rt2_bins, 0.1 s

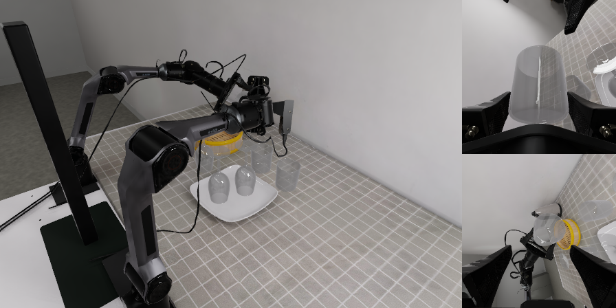R 449 -104 329, 60 74 -31, -23 -21 -95, 98. L 502 8 278, 42 -85 -31, -69 -8 -72, 76. Camera -98 -715 684, 50 67 -54, 80 -60 1

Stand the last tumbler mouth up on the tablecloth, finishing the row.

0 128 128 128 128 128 128 2 128 127 128 127 129 128 74
